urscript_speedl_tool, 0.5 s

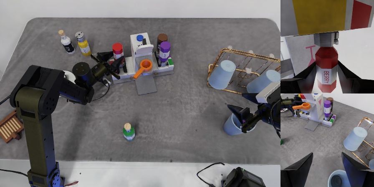R 291 504 228, -45 62 65, 82 0 57, 58. L -103 618 503, 68 1 74, -74 0 68, 41. Camera 726, -1 89 46, 100 1 0

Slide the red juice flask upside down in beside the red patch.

speedl(in_tool([0.000, 0.000, 0.000, 0.00, 0.00, 0.00]), a=5) # right
rq_move(97) # right
speedl(in_tool([0.002, 0.014, 0.009, 0.00, 0.01, -0.01]), a=5) # left
rq_move(108) # left
